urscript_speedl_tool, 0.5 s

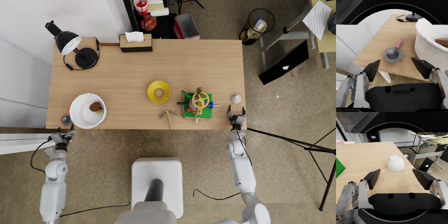R 469 1101 183, 18 31 93, 98 0 -19, 89. L -670 1082 46, -21 53 82, 97 -1 25, 87. Camera 1127, 0 99 13, 100 0 0

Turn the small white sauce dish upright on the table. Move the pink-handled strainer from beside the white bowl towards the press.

speedl(in_tool([0.002, 0.000, 0.054, 0.00, 0.00, 0.00]), a=5) # right
rq_move(30) # right
speedl(in_tool([0.001, -0.017, 0.039, 0.00, 0.00, 0.00]), a=5) # left
rq_move(34) # left
